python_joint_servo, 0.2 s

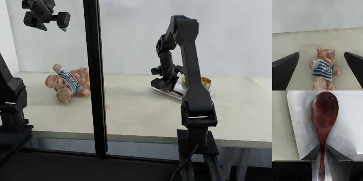R joints 15 131 97 -46 13 -33, 463 -213 24, 22 -17 -96, 70 -66 28, 8. L joints 2 71 75 -44 1 1, 358 305 314, 77 2 -64, 1 -100 -1, 86. Camera -567 -215 418, 92 16 -37, 17 -99 0
right.servo_j([0.259, 2.286, 1.685, -0.800, 0.228, -0.571])
right.gripper.move(0.008)
left.servo_j([0.028, 1.239, 1.303, -0.761, 0.009, 0.016])
left.gripper.move(0.086)

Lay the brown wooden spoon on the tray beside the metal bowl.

right.gripper.move(0.003)
